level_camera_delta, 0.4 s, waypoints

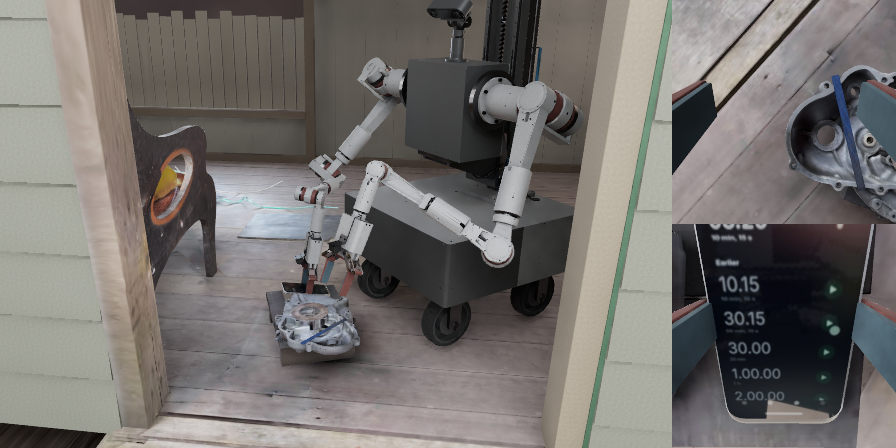R -99 886 1792, -16 99 -5, -22 2 97, 73. L -9 671 1360, -34 91 -23, -57 0 82, 77. Base. Camera 1000, 0 34 94, 100 0 0

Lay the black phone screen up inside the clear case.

R503504500501499493486 L500500499500500500501 B500500500
